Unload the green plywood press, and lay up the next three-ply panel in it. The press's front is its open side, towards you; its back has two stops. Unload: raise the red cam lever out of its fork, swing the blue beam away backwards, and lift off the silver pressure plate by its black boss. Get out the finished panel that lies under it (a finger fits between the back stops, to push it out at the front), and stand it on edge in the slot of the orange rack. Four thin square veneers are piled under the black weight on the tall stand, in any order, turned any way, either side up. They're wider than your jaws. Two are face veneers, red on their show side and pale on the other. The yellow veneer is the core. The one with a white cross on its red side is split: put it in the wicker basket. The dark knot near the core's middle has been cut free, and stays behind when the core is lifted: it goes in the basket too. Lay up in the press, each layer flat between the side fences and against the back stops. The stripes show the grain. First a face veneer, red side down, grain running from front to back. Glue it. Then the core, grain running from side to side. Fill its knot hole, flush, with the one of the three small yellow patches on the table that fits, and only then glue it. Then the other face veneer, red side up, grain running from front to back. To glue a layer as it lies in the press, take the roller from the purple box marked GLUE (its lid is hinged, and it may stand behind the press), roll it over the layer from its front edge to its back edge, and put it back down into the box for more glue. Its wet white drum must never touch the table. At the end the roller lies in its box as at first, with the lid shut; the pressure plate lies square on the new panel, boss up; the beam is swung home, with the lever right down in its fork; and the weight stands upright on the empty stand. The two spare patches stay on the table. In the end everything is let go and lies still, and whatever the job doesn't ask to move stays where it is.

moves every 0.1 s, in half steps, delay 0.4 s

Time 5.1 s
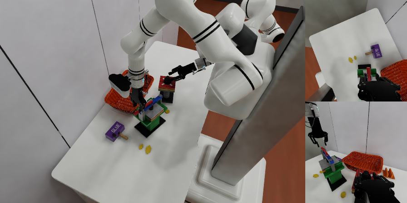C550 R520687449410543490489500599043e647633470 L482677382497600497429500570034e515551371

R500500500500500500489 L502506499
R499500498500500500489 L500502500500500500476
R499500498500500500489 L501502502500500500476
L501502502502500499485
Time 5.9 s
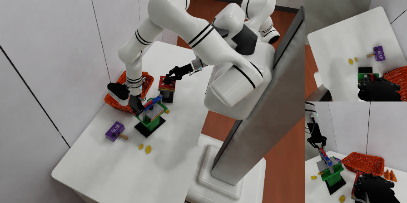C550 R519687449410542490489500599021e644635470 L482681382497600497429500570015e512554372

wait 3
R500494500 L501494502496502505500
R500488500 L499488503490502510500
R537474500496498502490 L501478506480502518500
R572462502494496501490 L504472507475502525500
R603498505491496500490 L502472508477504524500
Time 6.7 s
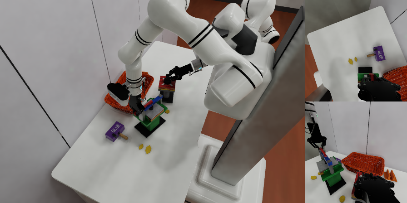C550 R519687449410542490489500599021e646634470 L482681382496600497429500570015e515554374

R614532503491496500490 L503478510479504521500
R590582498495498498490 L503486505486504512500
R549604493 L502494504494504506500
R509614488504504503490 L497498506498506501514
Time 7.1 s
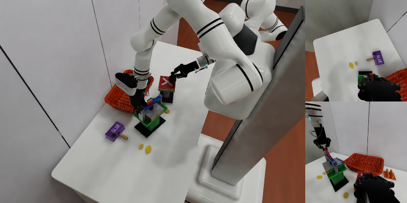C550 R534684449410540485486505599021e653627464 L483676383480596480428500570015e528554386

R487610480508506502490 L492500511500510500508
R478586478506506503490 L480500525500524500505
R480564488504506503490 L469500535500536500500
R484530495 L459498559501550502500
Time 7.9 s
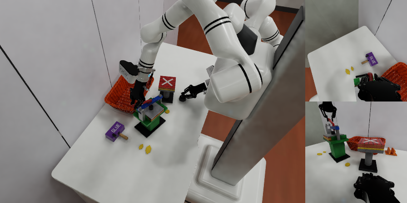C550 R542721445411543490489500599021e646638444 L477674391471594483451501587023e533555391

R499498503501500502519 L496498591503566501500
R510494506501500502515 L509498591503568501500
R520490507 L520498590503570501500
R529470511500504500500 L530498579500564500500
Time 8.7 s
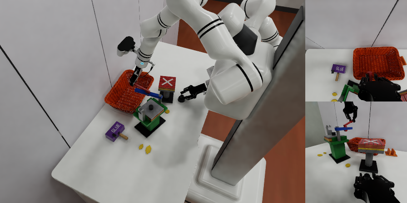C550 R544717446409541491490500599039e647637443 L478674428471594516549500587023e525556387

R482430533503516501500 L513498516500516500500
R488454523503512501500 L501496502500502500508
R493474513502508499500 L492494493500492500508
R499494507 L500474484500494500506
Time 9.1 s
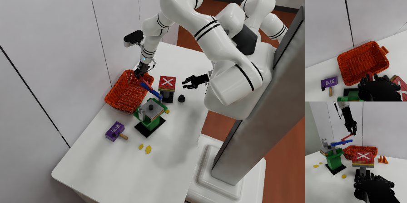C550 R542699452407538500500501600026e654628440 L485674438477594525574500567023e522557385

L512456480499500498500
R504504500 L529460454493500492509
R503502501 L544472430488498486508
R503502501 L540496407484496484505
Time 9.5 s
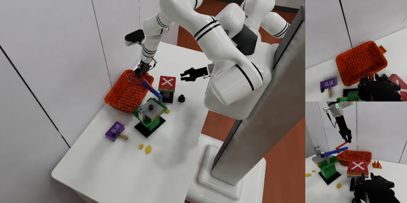C550 R539691455407537506506500600026e656625438 L486673437478594525574500568030e522555383

L528510402484496484500
L524534398482494485500
L519550403482494485500
L519556419485496485500
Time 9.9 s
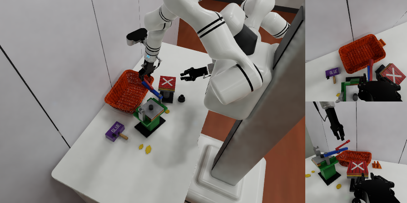C550 R539692455408538506507500600026e656625437 L493668423485597517573499568038e522549377

L517556431487496489500
L513542454491498491500
L509526470494500494500
L501512486
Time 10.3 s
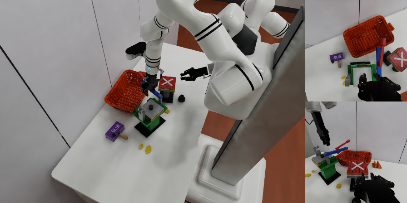C550 R540692455408538506507500600026e656625437 L498677404496600505571499571038e517550373

L499504494
L496502497
L496500497
hold
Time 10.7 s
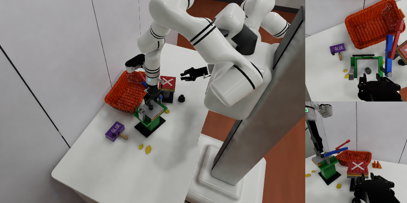C550 R540692455408538506507500600026e656625438 L500683398501600500570499571038e514553374

hold
R487500505497500499500 L492516502498498501500
R474498507493502499500 L487532509
R441494517487506498500 L494536506
R413494525482512496500 L501534502
R417500519487508498500 L502526499
R431508508490504499500 L502522499
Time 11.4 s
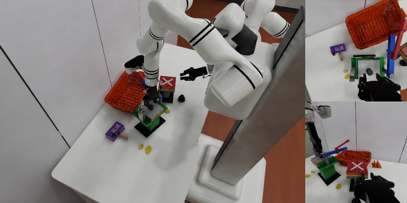C550 R537692456408538506508502600026e655627441 L498686398500600500570500572038e513556375

R461512499 L502512499
R484508491 L503504501
R494506481 L501500502500498500471
R493502472 L501500502500498500471
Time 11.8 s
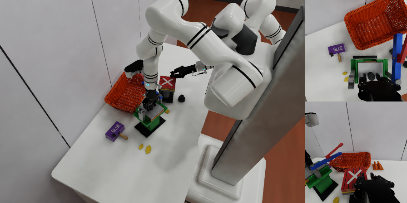C550 R523693460410542508515512598026e650635450 L498691398500600500570500572038e512560377

R493502467 L498500501501500502482
R495502471 L498500501501500502489
R494500473 L498500501500500500489
R496502477 L498500501500500500489
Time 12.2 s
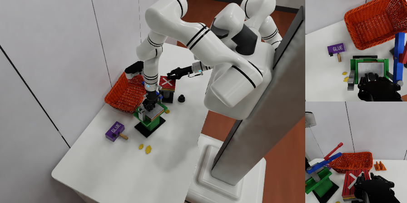C550 R520694457409542507514513598026e646638449 L498692398500600499569500572021e511561378

R498502488
R500502496
hold
hold
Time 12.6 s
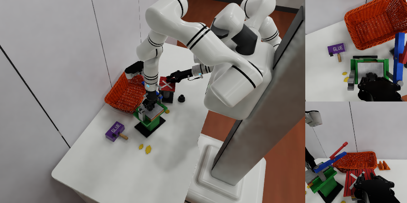C550 R519694451409542508514513598026e646639444 L498692398500600500569500572022e511561378

R501490502 L501494502
R503478505 L501488502
R531464494462508514500 L506450494499500503490
R561460482424516528500 L514414488498500505490
R573484471413520528500 L523396483499502507490
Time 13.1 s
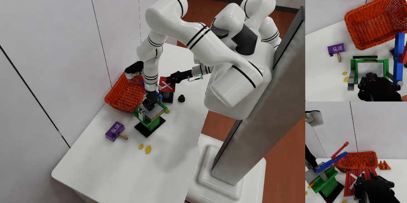C550 R520693451410542508515513598026e647637443 L498691398500600500570500572022e513559377

R565498457409520525500 L529394477498504508490
R546516447407518526500 L538448449497504506490
R530528442408514528500 L544500430
R499530453417510528500 L535548414
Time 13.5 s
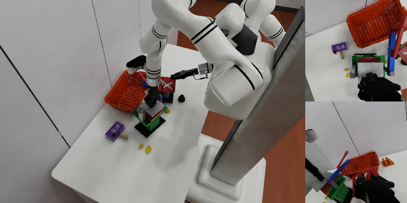C550 R529687447404529501518556581026e651633443 L501678395497600498570503571022e518550374

R475524463429506528500 L514572426501500497490
R468512479453502522500 L508588423
R469500485472500515500 L507592418500498496490
R481494495487500509500 L509594417
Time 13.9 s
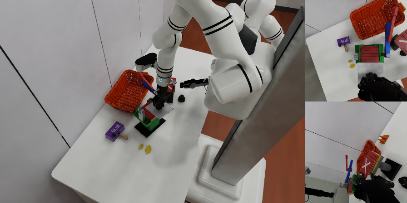C550 R537694436401512498511596525026e646637442 L509675382494600497571507570022e523544371

R490496499 L509594417500498496490
R496494505 L512596418502498495490
R497498504 L508596420502496495490
L510594423502496495490
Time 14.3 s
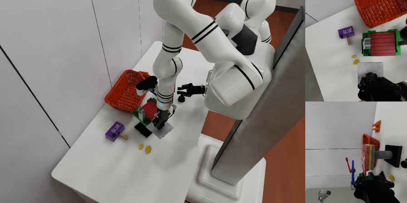C550 R533696432400501497501600501026e635647443 L508693366495600498571505571022e512557373

L510590428502496495490
L509576447
Re499502514 L507564464
Re500502516 L506540485
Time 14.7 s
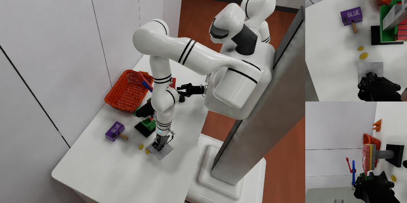C550 R532696433400500497500600501026e634647443 L509713350498600499570502571022e499579368

L507520496
L503508501
L502504499
L504502500499500498519
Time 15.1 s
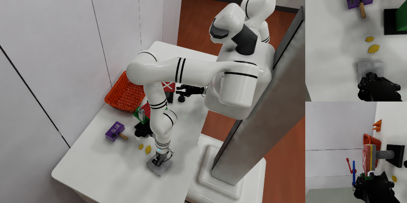C550 R532695433400500497500600500026e634648444 L509726342499600499569501572022e495593360

L503500501499500498519
L501500502500500500514
hold
hold
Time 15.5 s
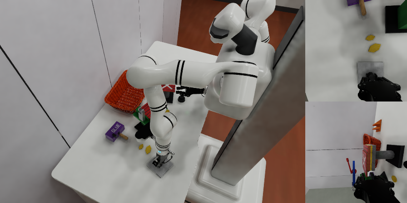C550 R532696433400500497500600500026e634648445 L510726342499600499569501572025e495594359

hold
hold
L502488499
L502476499
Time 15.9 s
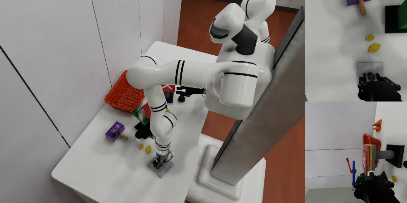C550 R532696433400500497500600500026e634648445 L510726343499600499569501572038e495594359

L495456519
L491440537
L489428568501500502477
L488424586501500502477
Re499502514 L485422597502502504485
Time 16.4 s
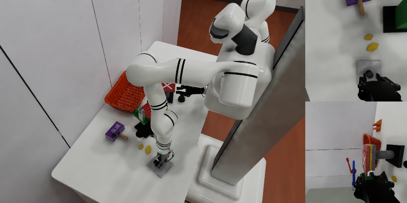C550 R532696433400500497500600500026e634648445 L511722343500600499569501572038e495588361

Re498502517 L486422595
L485426597
L483428598500500504500
L476434602
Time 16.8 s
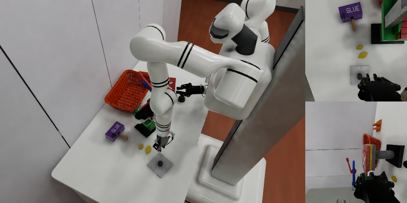C550 R532696433400500497500600500026e634648446 L510705361500600499569501572017e503570370

L474442606
L459462603
L448478600
L444498581501500497500
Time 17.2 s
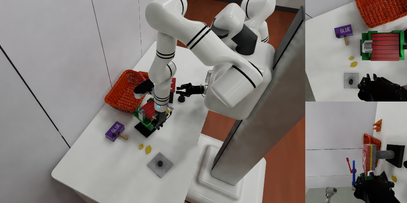C550 R532696433400500497500600500026e633648447 L507692379498600498569502572017e513558376

L447510566
Re498502513 L462514535500498496500
Re497502515 L480512522
L491508505
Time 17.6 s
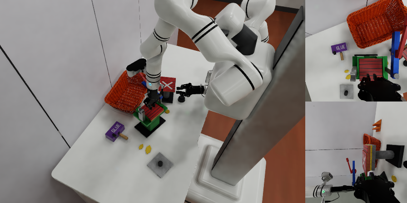C550 R532696433400500497500600500026e633648447 L496686401498600501570501571017e516557380

L499504503
hold
hold
hold
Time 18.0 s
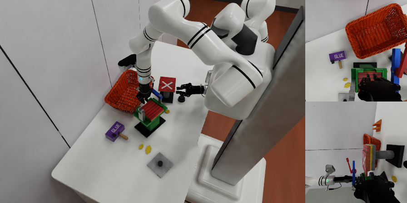C550 R532695433400500497500600500026e633648449 L490688406499600500570500572017e513563381

hold
hold
hold
R492500502500496500500 L494506506
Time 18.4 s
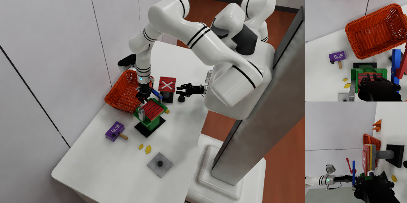C550 R532696433400500497500600500026e633648449 L490688406499600500570500572017e513563381

R481502503500492500500 L488512511
R474502503 L484522516
R470502500 L483530519
R474502498 L491534509
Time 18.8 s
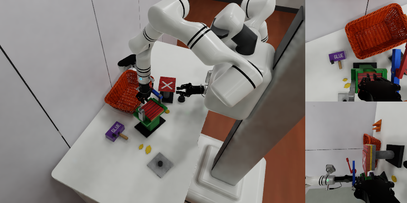C550 R531695433400500496500600500026e632648450 L490689406500600500569500572017e513564382

R477500499 L500534500
R486498499500502500474 L510520490
R493500499500502500474 L515506485
R498502501499500498486 L515498482
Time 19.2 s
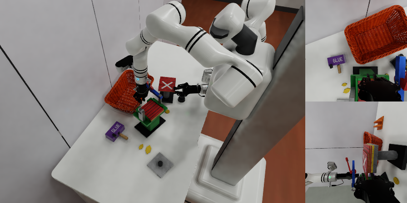C550 R527696433400500493500600501026e631649452 L487694410499600501569500572017e512569383

Re497500511 L512496484
R501494502 L514496483
R500488500 L515496482
R501470511515494490496 L512496484
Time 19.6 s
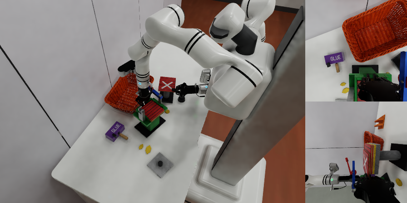C550 R525696433400500494500600501005e630650452 L490697407500600500570500572017e511570384

R503458521528486480496 L508496486
R483460539535478469496 L497488499
R458480544541474459496 L485482510
R433484539531472458496 L474464510503502501500
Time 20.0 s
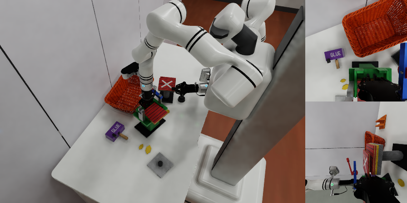C550 R523692433400502492502600505005e634646456 L494697403500600500570500572017e512568383

R421496530520474454496 L471450505506504499500
R412508523516472455496 L437458482521508497484
R410514515512472455496 L411474458535512497484
R416526510512468455496 L394504428544504501493
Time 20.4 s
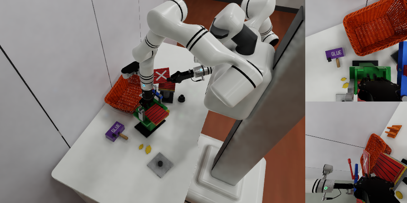C550 R514685443407530481523592531005e637639472 L493694403501600500570499571017e510565379

R422534507511464457496 L400526430549502502500
R430540509508464461496 L415556412548498512500
R435540506506466465496 L430576406546494520500
R445542496503470469496 L459594401534490529500
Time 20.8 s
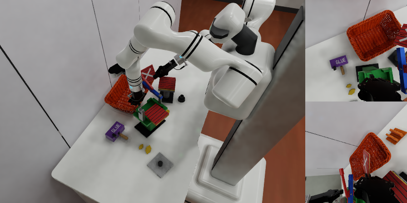C550 R497690449427561470546577544005e610636491 L479688400503597524578482560000e501568356

R455542481501470472496 L473604398525486537500
R475540468497480481496 L500602413513488536500
R484534463495490491496 L505596422504486537500
R494532469497494495496 L511568450503490526500
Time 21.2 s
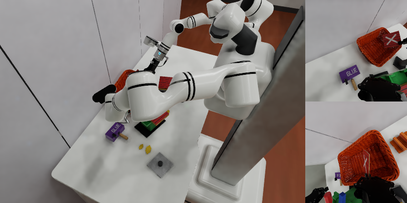C550 R484702455454580461552560561005e576624498 L462700386488582555584478550000e499590319

R496524477 L516548466501490513500
R498508480 L507520487499496507500
R500502488 L507510496
R502500492500498500540
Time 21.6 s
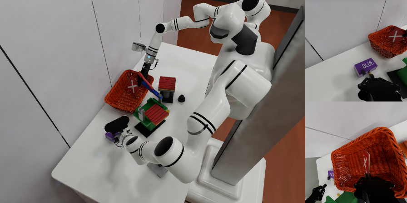C550 R480711452465583458552555565005e561623487 L461717372462571559584499555000e516615299

R502500492500498500540
R503500494498498501532
R503500496498498501512
R503500496
